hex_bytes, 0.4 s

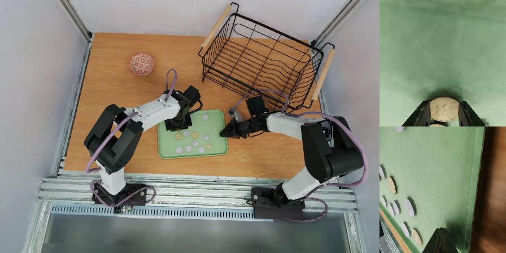R 150 809 229, -74 67 -7, 67 74 5, 0. L -38 805 257, -2 100 -2, 98 2 21, 24. Camera 823, 1 95 31, 100 -1 0

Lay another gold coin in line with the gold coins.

800800800800800800FFF8067BC7127FF7FC7F4DB2
